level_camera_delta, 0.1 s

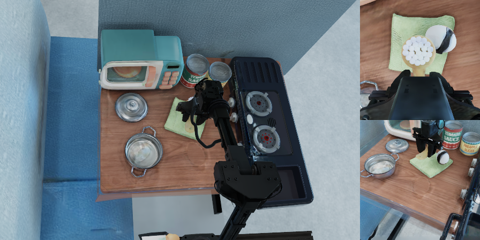R 220 814 384, 0 100 0, 99 0 -14, 25. Camera 886, 20 89 41, 97 -22 0

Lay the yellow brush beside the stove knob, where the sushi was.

R532492479502507500475
